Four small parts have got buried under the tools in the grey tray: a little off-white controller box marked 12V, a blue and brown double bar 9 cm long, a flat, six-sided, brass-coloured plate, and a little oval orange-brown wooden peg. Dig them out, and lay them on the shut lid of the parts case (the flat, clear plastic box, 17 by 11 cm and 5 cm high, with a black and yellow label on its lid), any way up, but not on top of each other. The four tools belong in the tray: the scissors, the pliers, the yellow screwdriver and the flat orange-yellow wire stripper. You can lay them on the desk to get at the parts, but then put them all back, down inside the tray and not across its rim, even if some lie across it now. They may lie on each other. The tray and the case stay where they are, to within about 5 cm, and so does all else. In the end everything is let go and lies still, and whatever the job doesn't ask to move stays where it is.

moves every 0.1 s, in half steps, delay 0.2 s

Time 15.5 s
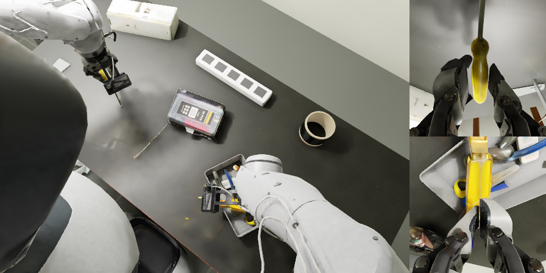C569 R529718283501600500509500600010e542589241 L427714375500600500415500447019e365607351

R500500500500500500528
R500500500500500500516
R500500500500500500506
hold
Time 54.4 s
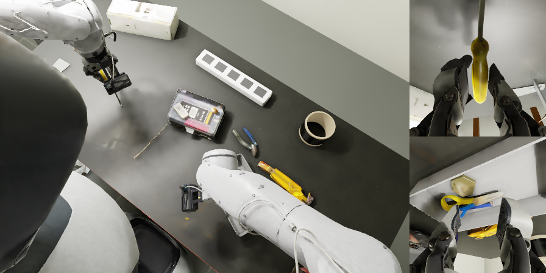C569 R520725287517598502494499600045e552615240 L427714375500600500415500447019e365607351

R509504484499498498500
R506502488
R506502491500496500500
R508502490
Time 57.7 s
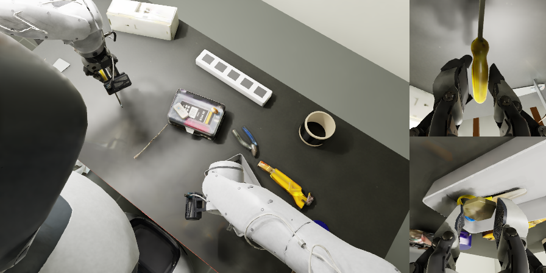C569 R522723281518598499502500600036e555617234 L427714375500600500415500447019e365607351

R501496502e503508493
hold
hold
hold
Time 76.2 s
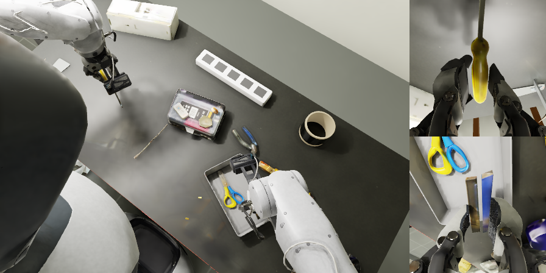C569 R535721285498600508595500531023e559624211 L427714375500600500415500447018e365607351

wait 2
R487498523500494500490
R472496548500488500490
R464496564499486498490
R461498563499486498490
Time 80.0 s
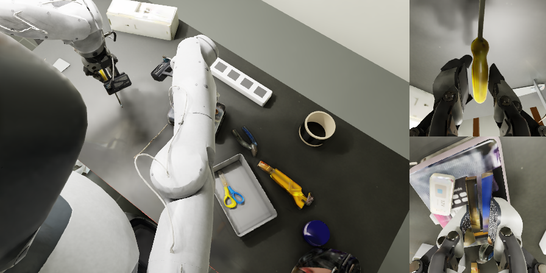C569 R490724363494600506561499579023e492642282 L427714375500600500415500447018e365607351

R497506502498498501514
R497504502498498501512
R497504502497500499510
R497504502
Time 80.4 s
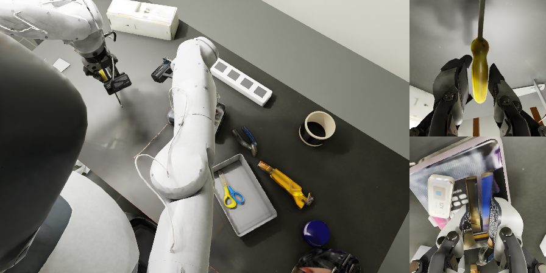C569 R490725363494600507561498579033e492643282 L427714375500600500415500447018e365607351

R496502501
hold
hold
hold
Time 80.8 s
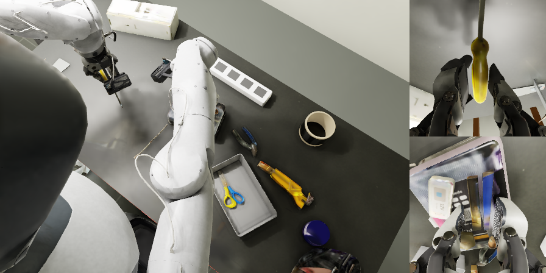C569 R489725363494600507561498579034e494642282 L427714375500600500415500447018e365607351

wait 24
R503478498500500500500
R507456495
R537458484500506500505
R563478469499512498506
R565490467498512497500
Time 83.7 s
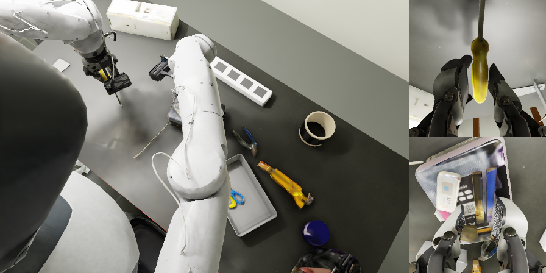C569 R490720361494600506563499578036e504639281 L427714375500600500415500447018e365607351

R562496467498512497507
R561500465499514498507
R561502465497514499500
R563504464496516498508
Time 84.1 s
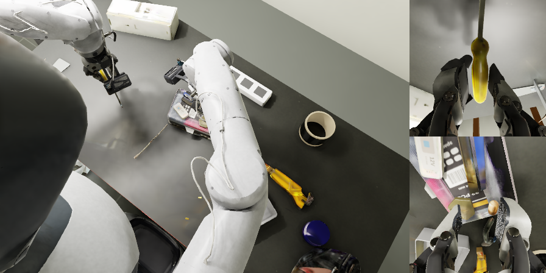C569 R502720354497600505570498572045e518636276 L427714375500600500415500447018e365607351

R564508463495518496507
R561508465496516498500
R559512466498514497506
R559514466498514497505
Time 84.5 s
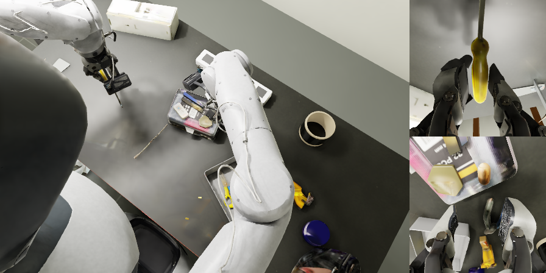C569 R514721348499600503578499563053e527635271 L427714375500600500415500447018e365607351

R556514469499512498500
R537510479499506498500
R528514484
R521518485500502500500
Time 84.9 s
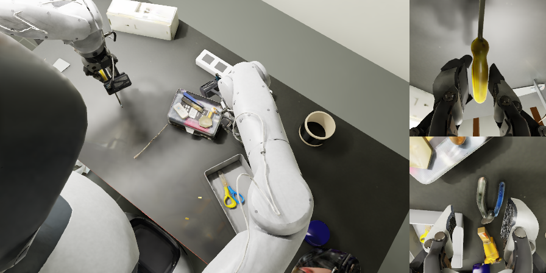C569 R524723342501600502582498557057e533636267 L427714375500600500415500447018e365607351

R523520484
R520518486
R516514489
R513512491
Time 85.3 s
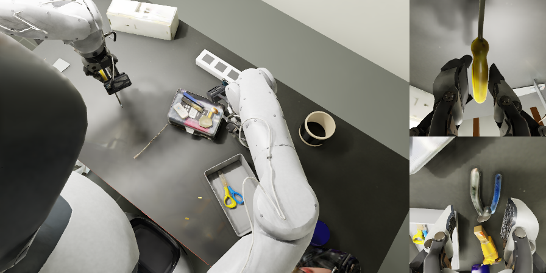C569 R528726340501600502583498556057e535636265 L427714375500600500415500447018e365607351

R512510492
R512510492
R512510492500502500500
R512510492
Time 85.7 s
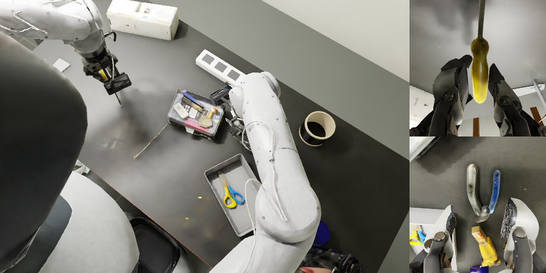C569 R529728339501600502583498556057e536637264 L427714375500600500415500447018e365607351

R508506494
R505504497
R502502496
R503502498
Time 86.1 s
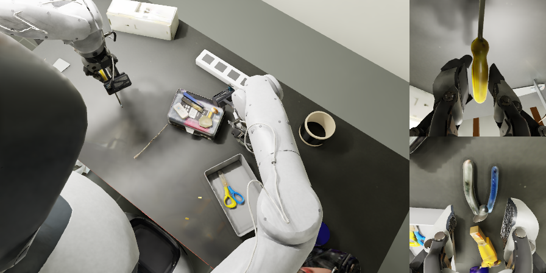C569 R531729338501600502583498556057e536638263 L427714375500600500415500447018e365607351

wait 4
R502510499
R502518499
R500530500
R497536502
R496534501
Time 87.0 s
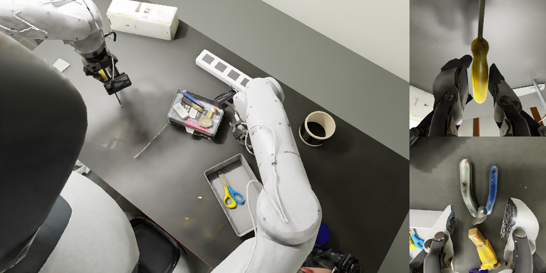C569 R532733338501600502583498555057e536639263 L427714375500600500415500447018e365607351

R496526501
R496516501
R497510499
R497504499500500500460
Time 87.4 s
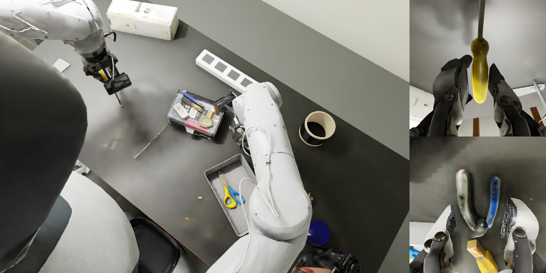C569 R532738338501600502583498555057e534642264 L427714375500600500415500447018e365607351

R498502501500500500460
R497500502500500500460
R497500502500500500460
R498500501500500500460
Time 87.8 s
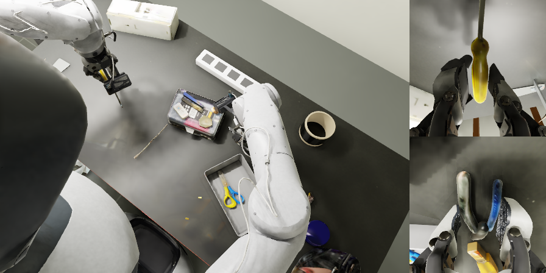C569 R532738338501600502583498555045e533643265 L427714375500600500415500447018e365607351

R498488501
R497476499
R498446501
R502422503
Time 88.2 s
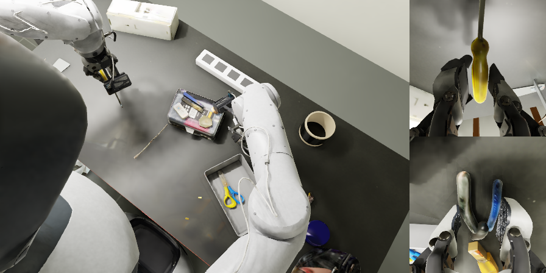C569 R531737337501600501583498556045e534641264 L427714375500600500415500447018e365607351

R505426507
R505440504
R503466501
R502486503
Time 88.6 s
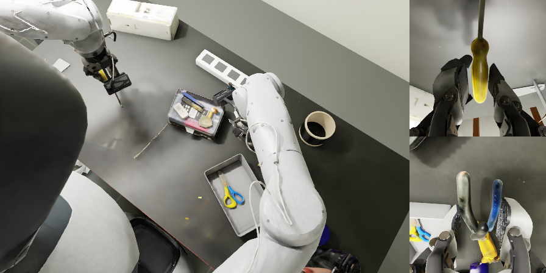C569 R531726337501600501583498556045e537636263 L427714375500600500415500447018e365607351

R501496502
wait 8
R500500476501502497490
R502500450502504496490
R506502431502504496490
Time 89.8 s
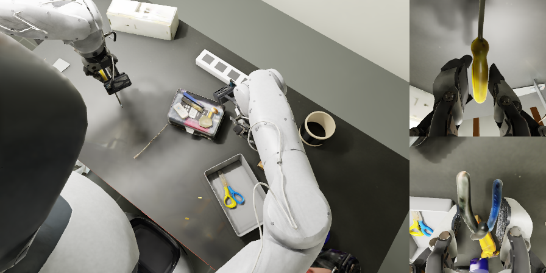C569 R531722337502600502584497554045e540633260 L427714375500600500415500447018e365607351

R508504424501506494490
R507504429501506494490
R506502431504504495490
R506502428504504495490
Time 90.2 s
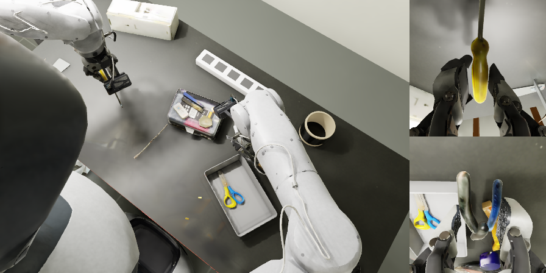C569 R532723323506600503586493551045e548631249 L427714375500600500415500447018e365607351

R506502431502506496490
R504504432502506496490
R503504427504506495490
R503504430504506495490
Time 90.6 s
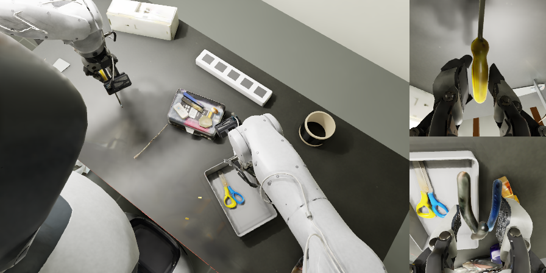C569 R533723310510599506588489547045e554629238 L427714375500600500415500447018e365607351

R503508430502506496490
R502512433502506496490
R501514438502506496490
R500526461
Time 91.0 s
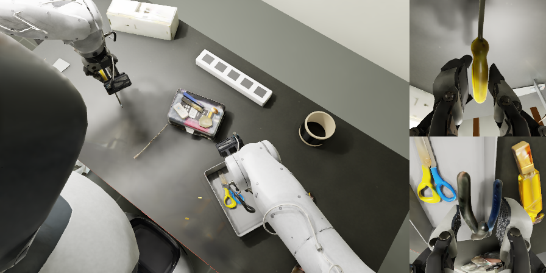C569 R534724296514599507589484543045e557629227 L427714375500600500415500447018e365607351

R500534478
R499536484
R501530487
R500524490
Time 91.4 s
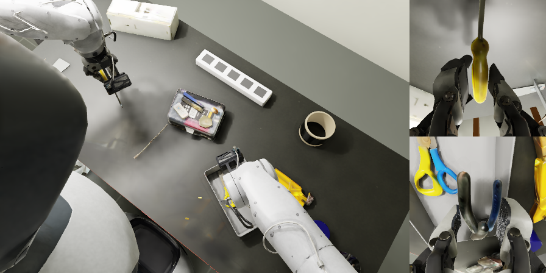C569 R534729291515599508589483541045e558630223 L427714375500600500415500447018e365607351

R500518493
R498516494
R498516497
R498518497
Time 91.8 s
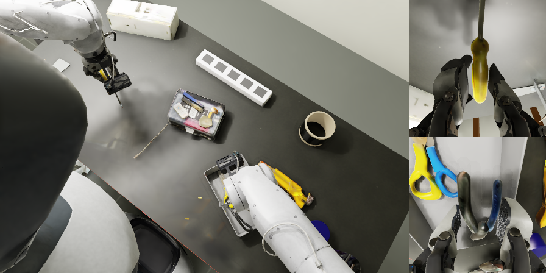C569 R534732290515599508590483541045e558632223 L427714375500600500415500447018e365607351

R499516498
R499512498
R497510499
R496508498500498500514
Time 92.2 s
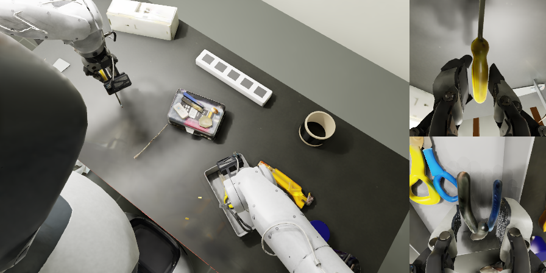C569 R534734290515599508590483541045e558633223 L427714375500600500415500447018e365607351

R496506498500498500506
R496504498
R496504498
R496504498
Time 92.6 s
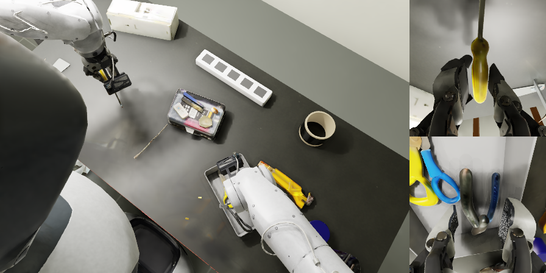C569 R534735290515599508590483541051e557633224 L427714375500600500415500447018e365607351

R498504497
hold
hold
hold
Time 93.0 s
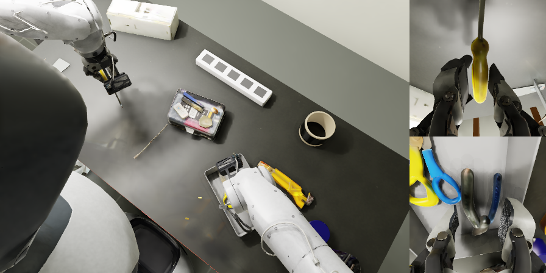C569 R534735290515599508589483542050e558633223 L427714375500600500415500447018e365607351

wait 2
R500476500
R500450500
R518440512500494500500
R534446521499486503500
R551464525496480505500
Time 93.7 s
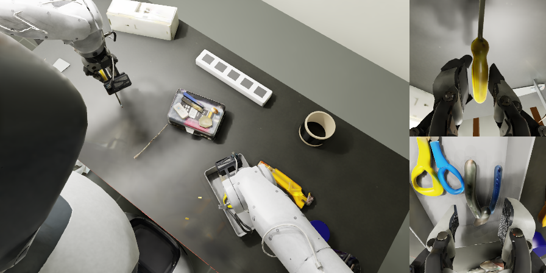C569 R534729289514599507588485545050e558630222 L427714375500600500415500447018e365607351

R559476530495474506500
R560486531495474506505
R557490534496472505506e498504511
R552494530495472506506e499508516
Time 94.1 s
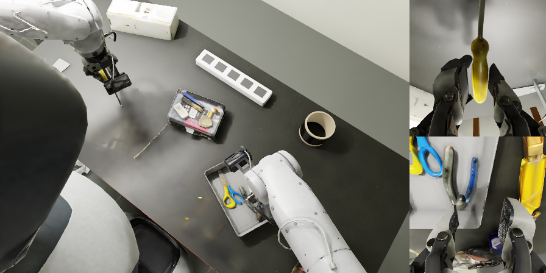C569 R544724293507600504578492562052e558627222 L427714375500600500415500447018e365607351

R547500526494472509500
R540510523498484504500
R534514521500496500500
R522514514
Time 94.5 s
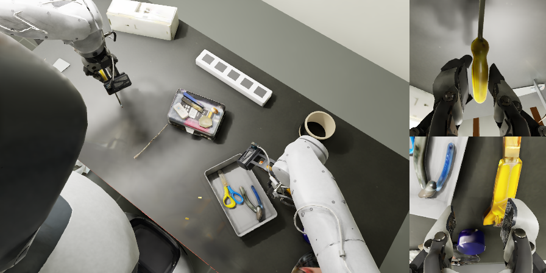C569 R553724298502600502565497576057e558628225 L427714375500600500415500447018e365607351

R519510514
R515508511500498500500
R511506509
R511506509
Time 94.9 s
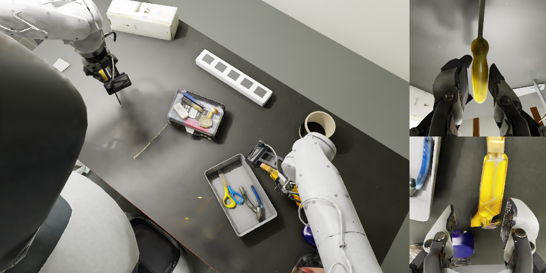C569 R557727300501600501564498577057e557630228 L427714375500600500415500447018e365607351

R510506508
R510504508
R508504509
R506502508
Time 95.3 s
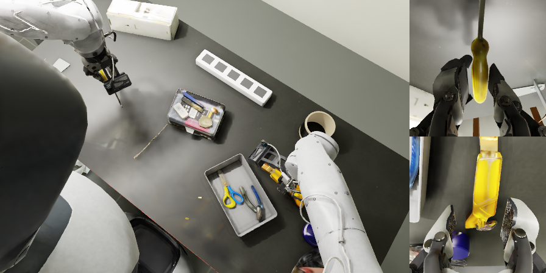C569 R559729301501600501564498577057e557630229 L427714375500600500415500447018e365607351

R503500505
R501498504
R501498504
R501498504
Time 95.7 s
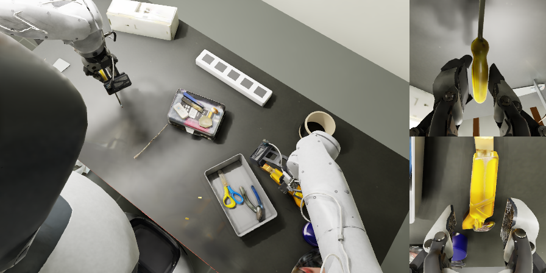C569 R560729301501600501564498577057e556631230 L427714375500600500415500447018e365607351

R501498504
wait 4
R500510500
R500522500
R499538498
R499546498498502501500
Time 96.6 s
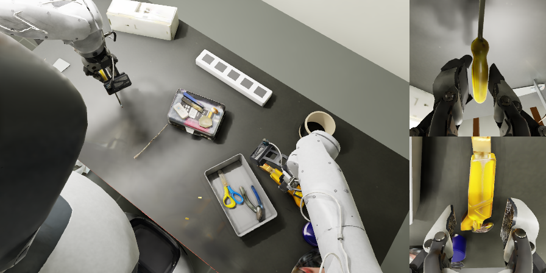C569 R560731302501600502564498577057e556632231 L427714375500600500415500447018e365607351

R499540496
R499530496
R501518497
R501512497
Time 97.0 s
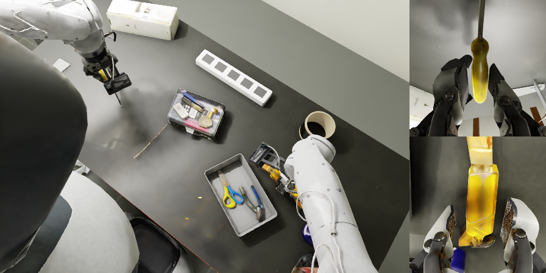C569 R560737302501600501564498576057e555635233 L427714375500600500415500447018e365607351

R501506497500500500460
R501502497500500500460
R501498494500500500460
R502496496499502498460
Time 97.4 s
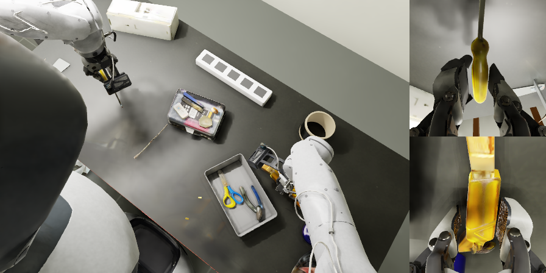C569 R559739302500600501564499577041e555636233 L427714375500600500415500447018e365607351

R502498496499502498460
R503498498500500500460
R502486499
R503474498
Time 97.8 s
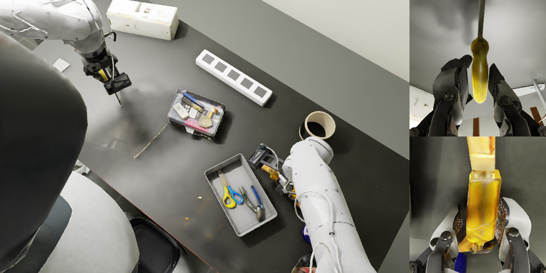C569 R559739302501600501565499576041e555635233 L427714375500600500415500447018e365607351

R504446499
R504424499
R505426504
R507438503
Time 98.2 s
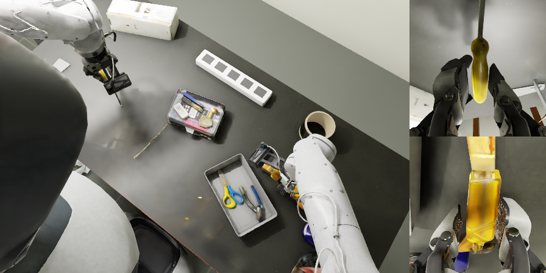C569 R559730301500600500565500576041e556632231 L427714375500600500415500447018e365607351

R504464499
R504484502
hold
hold
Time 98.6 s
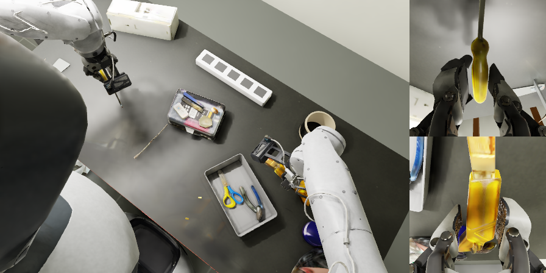C569 R559723301500600501564499576041e557628228 L427714375500600500415500447018e366607351

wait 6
R474500491500506500490 L517502486
R449502482500512500490 L534504472
R431502477500512500490 L545506459497504499490
R430502475498512501490 L548506457e554474509
R431502477498510501490 L548506457e558470506
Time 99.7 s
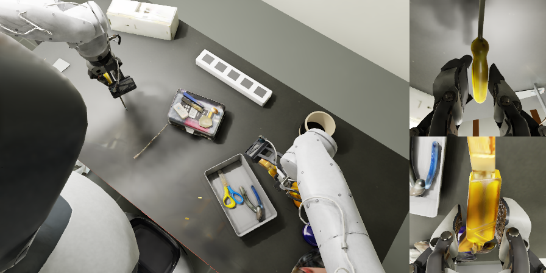C569 R551722299502600502570498571041e557627226 L433714371500600500415500447018e371606352

R434504478500512500490 L545502459498504501490
R430504475498514501490 L548504460
R430504475498512501490 L549506459499504498490
R430508475498512501490e500518500 L550506453
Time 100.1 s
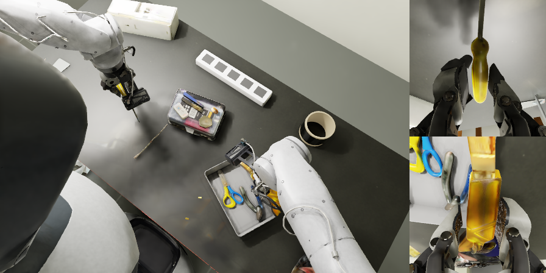C569 R538722295501600501578498563041e558628225 L443715363501600498415500448018e381603353

R428512477498514501490e498522504 L552506452497504499490e559490498
R435514479499512503490 L548506457e557490498
R454532486 L546506461497504499490
R473546492 L550504460
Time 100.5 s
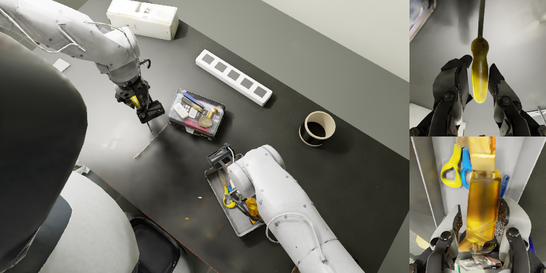C569 R525724291502600501584498554041e557631225 L453716353502600497414500450018e392602353

R483552492 L548506460
R489532495 L527504476
R495520496 L521504481499502498490
R498516501 L524502481
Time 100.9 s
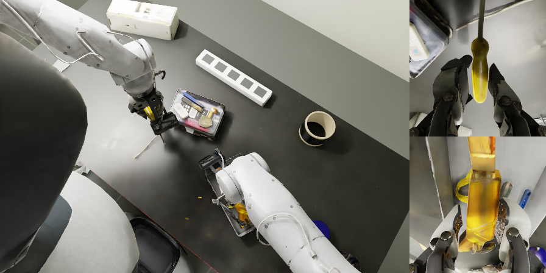C569 R521731290501600500584499555041e557634227 L462717346502600496413500451018e400602352

R499518498 L524502479
R497514499 L520502484500502500490
R499510498 L516502489
R497508499 L513502491
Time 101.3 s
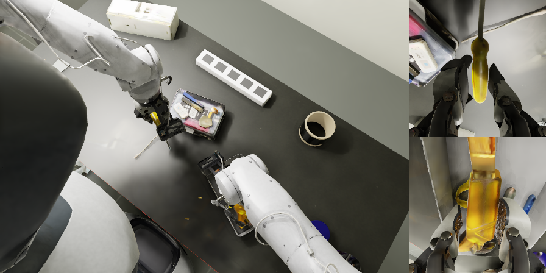C569 R521733290501600501584499555041e557635228 L466717343503600495413500451018e404602352

R499508498 L512502492
R497506499 L510502490
R500506500 L508502494499500498490
R498504501500500500514 L508502494
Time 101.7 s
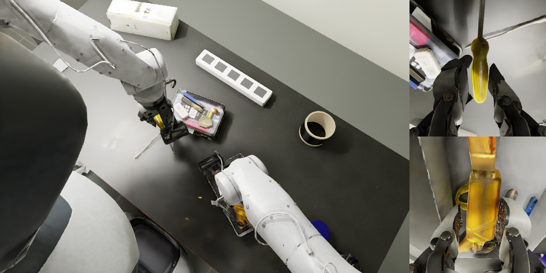C569 R521734290501600501584499555041e556635228 L468717341503600495412500452018e406603351

R497504499500500500506 L509502492
R497504499 L509502492
R497504499 L505502497
hold
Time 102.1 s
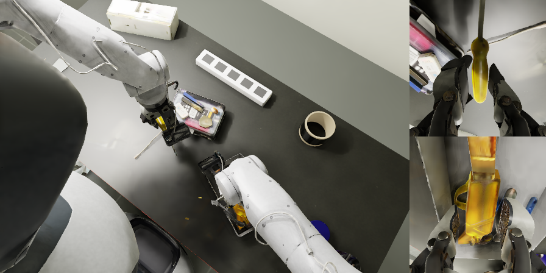C569 R521735290501600501584499554047e556636228 L470718339503600495412500452018e407603351

hold
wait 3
R500478500
R500456500
R515440490
